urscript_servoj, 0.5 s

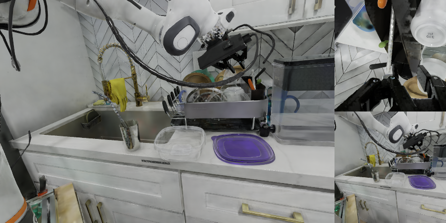R joints 18 14 -26 -105 27 165 -57, 777 -111 479, 74 -6 -68, -30 87 -40, 35. Camera 184 -480 557, 53 78 -33, 80 -59 -11
servoj([0.3062, 0.2396, -0.4610, -1.8365, 0.4754, 2.8798, -0.9989])
rq_move(155)

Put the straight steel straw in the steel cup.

servoj([0.2846, 0.3481, -0.4531, -1.7403, 0.5196, 2.9410, -0.9448])
rq_move(154)
